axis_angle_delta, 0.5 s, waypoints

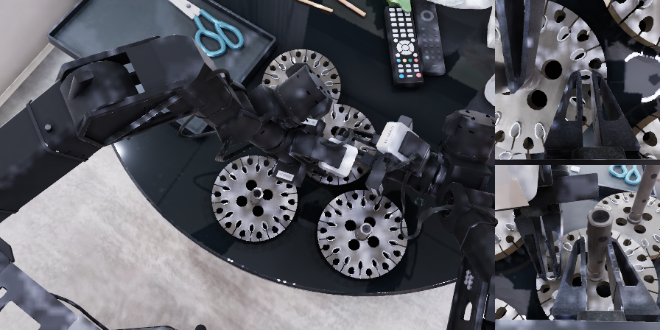R 477 31 85, -7 97 -25, 97 12 21, 17. L 438 38 34, 29 -53 -80, -96 -19 -23, 9. Camera 142 -25 777, 29 21 -93, 58 -82 0

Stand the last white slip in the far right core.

right position: 0.0 0.0 0.0; rotation: -0.25 0.97 -0.04 0.2; gripper: 0.6
left position: -0.1 0.0 -0.1; rotation: 0.61 0.72 -0.33 0.2; gripper: 2.4
